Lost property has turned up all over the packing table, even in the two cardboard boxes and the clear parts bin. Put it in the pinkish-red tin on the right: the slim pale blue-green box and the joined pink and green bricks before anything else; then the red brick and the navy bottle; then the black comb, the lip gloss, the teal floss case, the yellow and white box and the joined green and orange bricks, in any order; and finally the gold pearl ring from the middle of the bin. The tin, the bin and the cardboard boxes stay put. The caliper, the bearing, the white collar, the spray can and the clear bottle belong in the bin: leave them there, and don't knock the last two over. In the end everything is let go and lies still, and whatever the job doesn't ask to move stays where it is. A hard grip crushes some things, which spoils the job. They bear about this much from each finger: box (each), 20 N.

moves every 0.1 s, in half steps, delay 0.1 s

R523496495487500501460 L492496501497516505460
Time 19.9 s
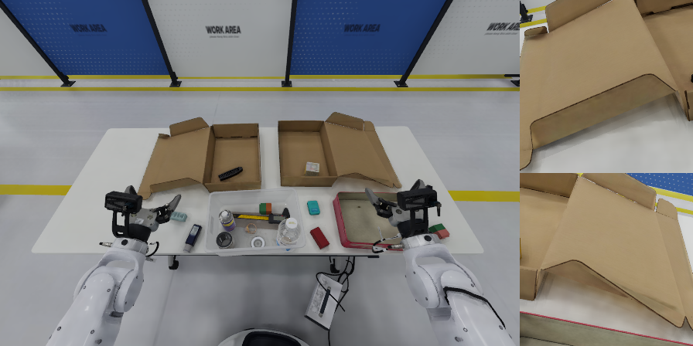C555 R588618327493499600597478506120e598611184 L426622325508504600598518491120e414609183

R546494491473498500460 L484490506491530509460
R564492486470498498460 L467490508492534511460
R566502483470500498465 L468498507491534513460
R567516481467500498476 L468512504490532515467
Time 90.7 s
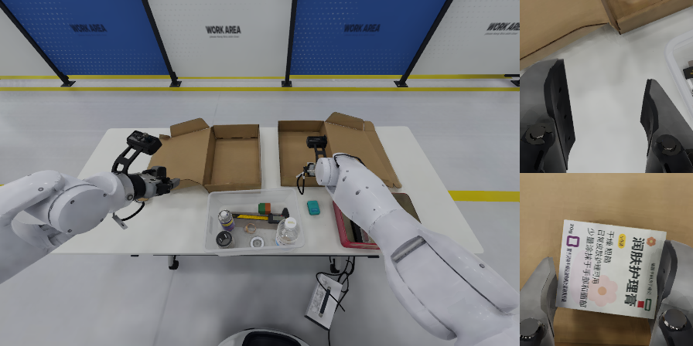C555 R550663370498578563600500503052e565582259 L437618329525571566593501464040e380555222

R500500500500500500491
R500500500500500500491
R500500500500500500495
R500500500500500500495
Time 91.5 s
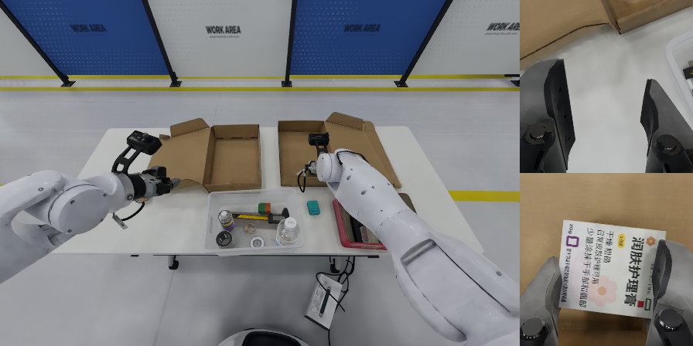C555 R551656368502580560600498500049e573583258 L437618329525571566593501464040e380555222

R499402470495500494500
R508398457495500494500
R528412446496500492500
R536428439497500493500
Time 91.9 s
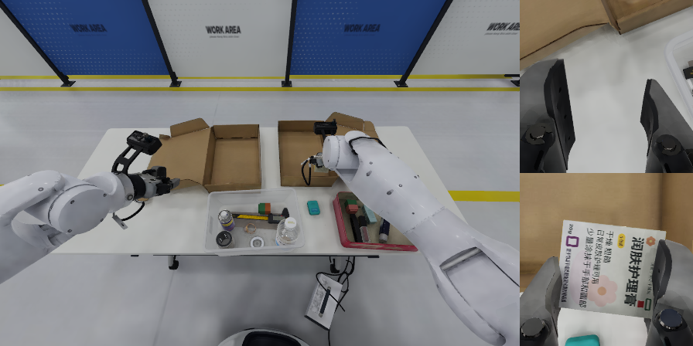C555 R555638360507583555600493498049e588582255 L437618329525571566593501464040e380555222

R544454441496500495500
R544472448
R530488465500500497500e537506475
R534494465e534508473
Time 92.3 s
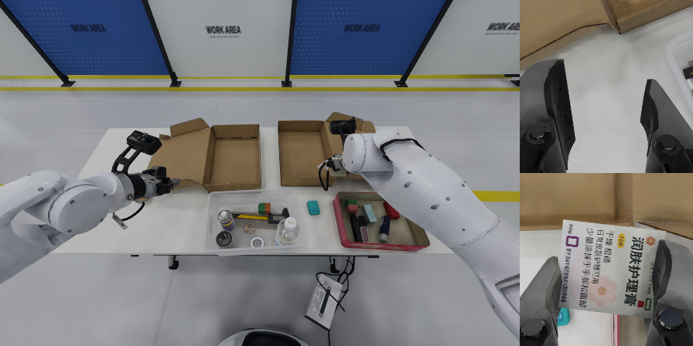C555 R565632350510584553599490497049e601581250 L437618329525571566593501464040e380555222

R540496457498500499500
R538498471
R532500472
R545504464
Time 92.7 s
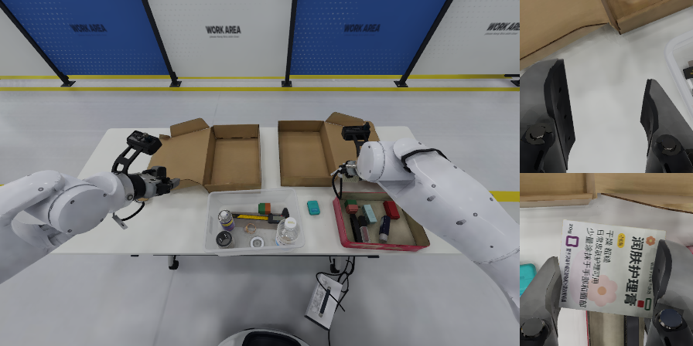C555 R571631343510585552599490497049e608582244 L437618329525571566593501464040e380555222

R542504471
R537508472501500498500
R546510469
R543512474
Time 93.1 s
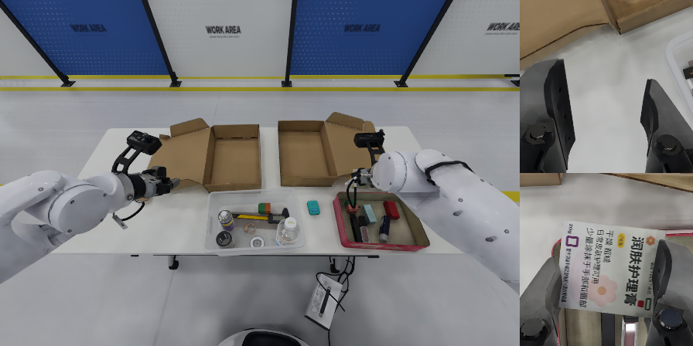C555 R581633337511584553599489496049e615581237 L437618329525571566593501464040e380555222

R541512477
R549516473503500500500
R545516478
R538520481
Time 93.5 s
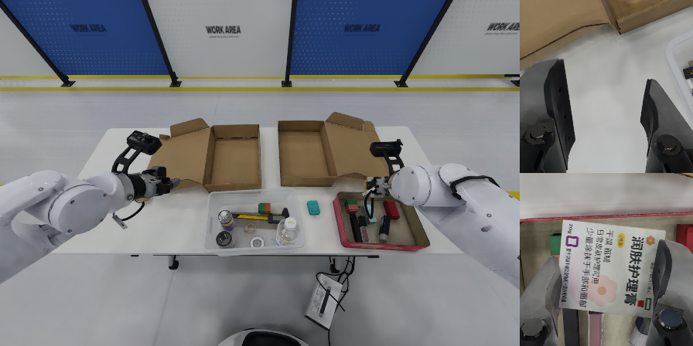C555 R591636332513584553599488495049e621581230 L437618329525571566593501464040e380555222

R547524479504498501500
R543520481
R538528485
R542536493504498501500
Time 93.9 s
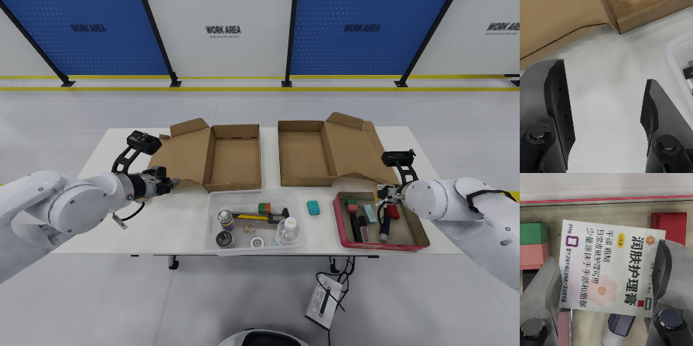C555 R597640329511583555599489497049e625581224 L437618329525571566593501464040e380555222

R543532491
R526540499502500501500
R514546512504498501500
R514550508502500501500
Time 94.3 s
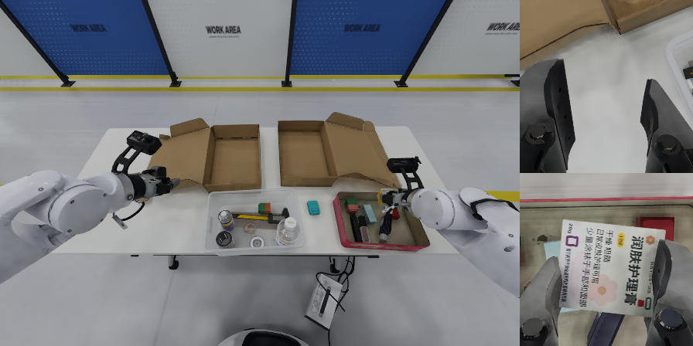C555 R604648330511581558599489497049e626582221 L437618329525571566593501464040e380555222

R505542503502500501500
R500534503503500502500
R496532502
R498526503
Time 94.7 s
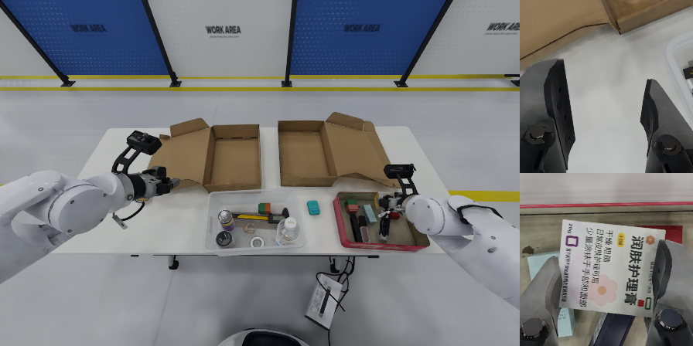C555 R605655331510580559599491496049e624585221 L437618329525571566593501464040e380555222

R498518503
R499516502503498500500
R499516502e492514494
R500520497
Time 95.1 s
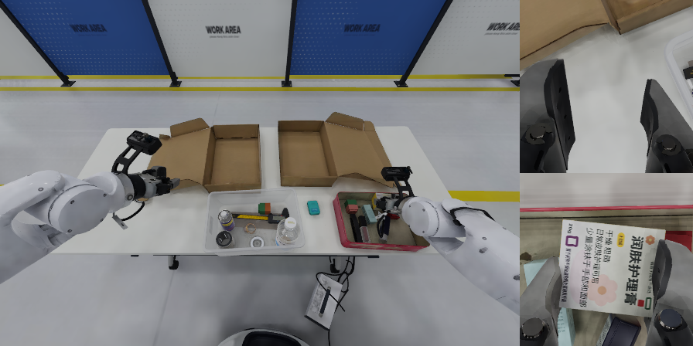C555 R604658332509579561599490497049e623586221 L437618329525571566593501464040e380555222

R500518497
R501516496
R501510496500500500514
R498508496500500500511
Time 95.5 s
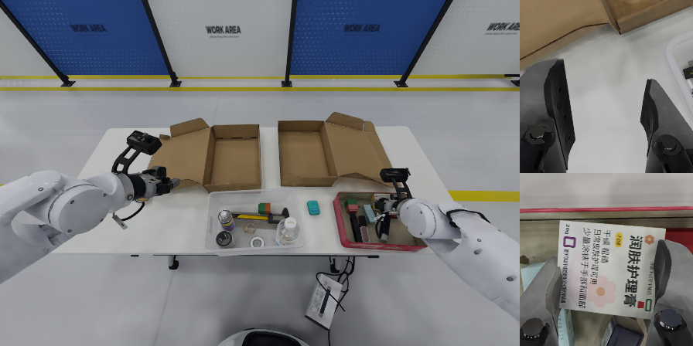C555 R604660332509579561600491497052e622588221 L437618329525571566593501464040e380555222

R500504497500500500507
hold
hold
hold
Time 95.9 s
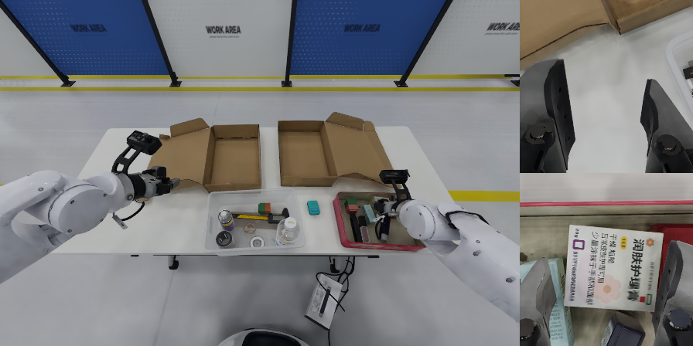C555 R604660331509579561600491497059e622588220 L437618329525571566593501464040e380555222

R493474500
R486448500
R460428501502500501505
R438424500502500501505
R426438501
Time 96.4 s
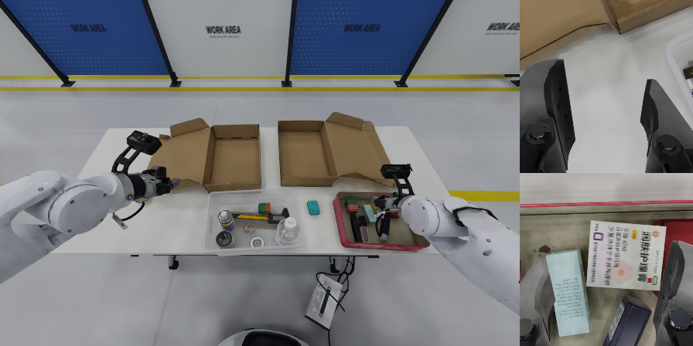C555 R598649330510579560599491496063e623586221 L437618329525571566593501464040e380555222

R428454501500496500500
R438472498
R438474500494498501500
R432476499487498501500
